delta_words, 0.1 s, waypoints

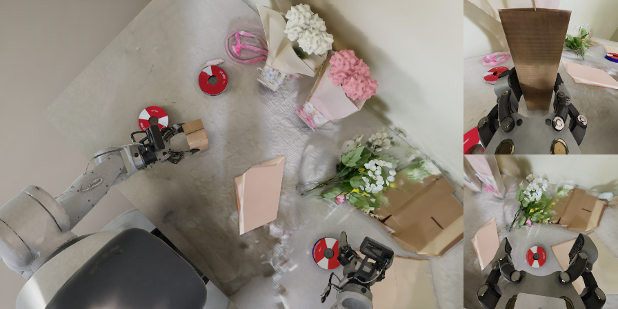R 343 1165 -75, 35 58 74, 90 2 -44, 121. L -113 1267 213, 94 0 34, 34 0 -94, 63. Camera 1368, 0 99 13, 100 0 0

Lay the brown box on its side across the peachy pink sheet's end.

L right 1 up 14 tipaway 0 close 6
